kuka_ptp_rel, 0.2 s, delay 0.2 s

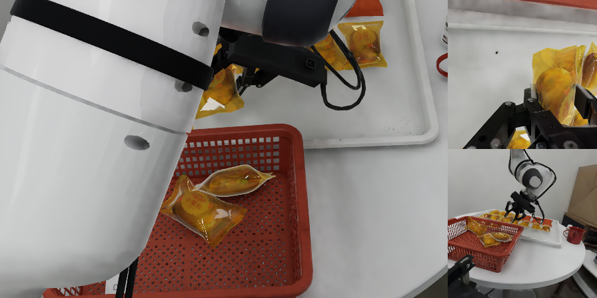R joints -20 53 17 -93 22 133 -37, 639 37 82, -9 52 -85, -18 83 53, 45. Camera -97 -209 855, 61 21 -76, 19 -97 -12

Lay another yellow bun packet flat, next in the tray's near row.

PTP_REL {A1 0.26, A2 0.71, A3 -0.10, A4 0.45, A5 0.03, A6 0.31, A7 0.15}
GRIP(5.2)
